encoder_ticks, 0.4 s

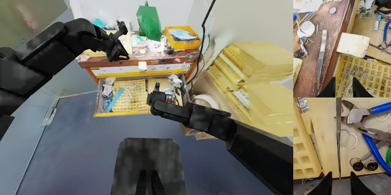R joints -35 12 77 -99 -31 -83 77, 485 -24 69, 33 3 -94, -11 -99 -7, 22. L joints 61 -45 -55 98 62 -27 -57, 606 129 325, 42 -57 -71, -90 -35 -25, 20. Torso joints 109. Base. Camera 219 21 567, 52 1 -85, 2 -100 0
1652,2184,2919,927,1698,1099,2926,22,2741,1540,1421,3161,2758,1744,1401,20,109,0,0,2048

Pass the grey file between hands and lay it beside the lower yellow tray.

1670,2174,2887,951,1681,1141,2882,22,2741,1540,1421,3161,2758,1744,1401,22,109,0,0,2048
